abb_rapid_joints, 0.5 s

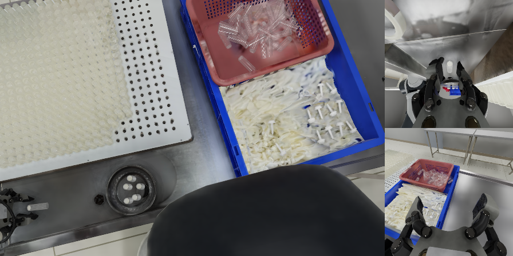R joints -95 -70 150 -119 -13 -47 73, 354 -446 251, 90 36 -25, 37 -93 1, 121. L joints -64 -21 109 -101 -104 32 -22, 242 433 16, -2 -34 -94, 100 -9 1, 28. Camera 189 28 936, 17 -4 -98, -21 -98 0
T_ROB_R: MoveAbsJ [-94.6,-70.4,149.5,-119.5,-13.4,-47.4,73.1], vmax, fine, tool0;
T_ROB_R: g_MoveTo 120.6;
T_ROB_L: MoveAbsJ [-64.3,-20.6,109.3,-100.8,-104.5,32.0,-21.9], vmax, fine, tool0;
T_ROB_L: g_MoveTo 28.4;

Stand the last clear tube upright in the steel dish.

T_ROB_L: MoveAbsJ [-63.1,-20.3,108.0,-100.3,-104.1,32.9,-21.9], vmax, fine, tool0;
T_ROB_L: g_MoveTo 4.6;
